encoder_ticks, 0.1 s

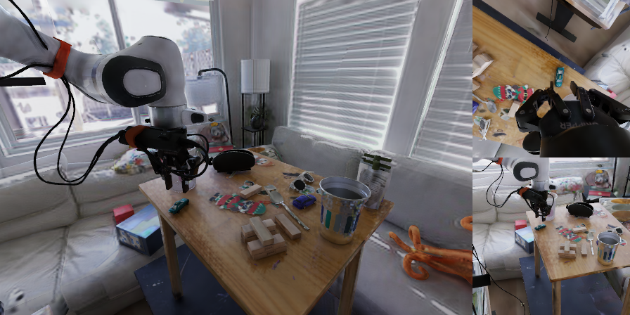R joints -8 -19 18 -136 7 117 -21, 434 89 69, -2 2 -100, -45 89 3, 47. Camera 203 -382 355, 64 67 -38, 71 -70 -3
1952,1835,2254,498,2132,3384,1811,47

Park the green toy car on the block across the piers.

1950,1821,2264,472,2127,3410,1841,46
